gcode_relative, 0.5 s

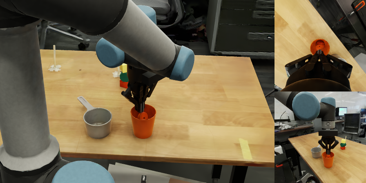R 432 -54 93, 0 0 -100, -76 64 0, 1. Camera -432 -143 757, 81 9 -58, 11 -99 0

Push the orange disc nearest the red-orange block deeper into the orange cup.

G91 G1 X-1.1 Y-0.4 Z-0.7 A0.0 B0.0 C0.0 S0.0
